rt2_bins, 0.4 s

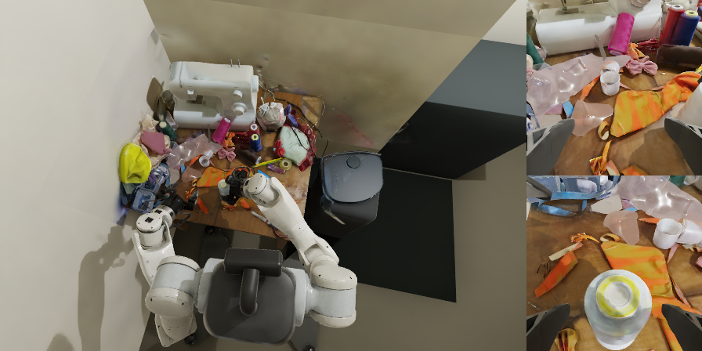R 375 147 89, 21 67 -71, 95 -31 0, 81. L 351 298 139, 78 -23 -58, -28 -96 1, 82. Camera 29 -28 1201, 34 2 -94, 5 -100 -1

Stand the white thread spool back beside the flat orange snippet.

0 127 124 132 128 128 128 1 128 128 128 128 128 128 0
